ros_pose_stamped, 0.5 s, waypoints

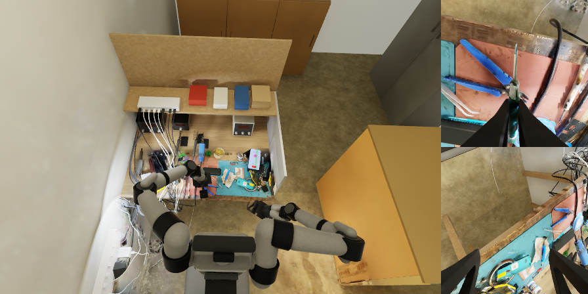R 247 -165 140, 18 54 -82, 25 78 57, 67. L 405 115 64, -1 -1 -100, -20 98 -1, 8. Camera -110 21 1369, 51 0 -86, 5 -100 3
right_pose: {position: {x: 0.2470, y: -0.1654, z: 0.1404}, orientation: {x: 0.151, y: 0.942, z: 0.297, w: 0.051}}
right_gripper: {position: 0.0672}
left_pose: {position: {x: 0.4052, y: 0.1154, z: 0.0642}, orientation: {x: 0.102, y: -0.995, z: 0.006, w: 0.006}}
left_gripper: {position: 0.0084}

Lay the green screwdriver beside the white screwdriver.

right_pose: {position: {x: 0.2472, y: -0.1656, z: 0.1409}, orientation: {x: 0.151, y: 0.942, z: 0.297, w: 0.051}}
right_gripper: {position: 0.0682}
left_pose: {position: {x: 0.4072, y: 0.1794, z: 0.0312}, orientation: {x: 0.008, y: -1.000, z: -0.001, w: 0.004}}
left_gripper: {position: 0.0000}
